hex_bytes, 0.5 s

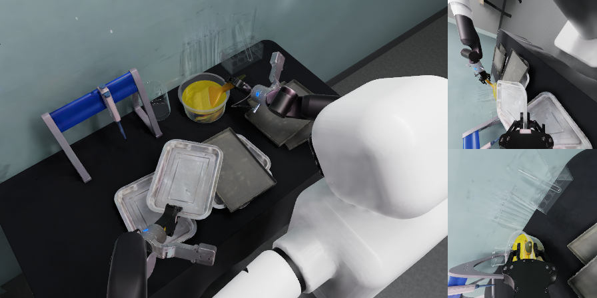R 30 984 900, -57 44 70, 63 78 2, 35. L -127 973 417, 27 65 71, -14 76 -64, 9. Camera 1103, 0 84 54, 100 0 0

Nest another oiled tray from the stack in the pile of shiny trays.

7FD7F35808067FB8046627EA94872A89C5625CFFFF
